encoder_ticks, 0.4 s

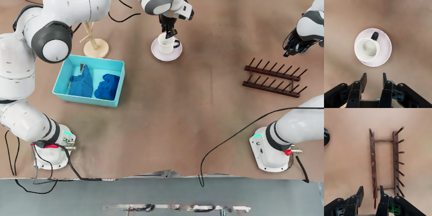R joints 29 -26 -40 -150 -21 127 112, 394 -598 211, 0 0 -100, -96 27 0, 36. L joints -36 35 -22 -79 23 110 -1, 481 -9 226, 13 8 -99, -86 -48 -16, 36. Camera -282 10 1094, 39 0 -92, 1 -100 1
2382,1749,1598,340,1807,3495,3321,36,1636,2444,1799,1152,2310,3303,2032,36

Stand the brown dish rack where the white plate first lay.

done
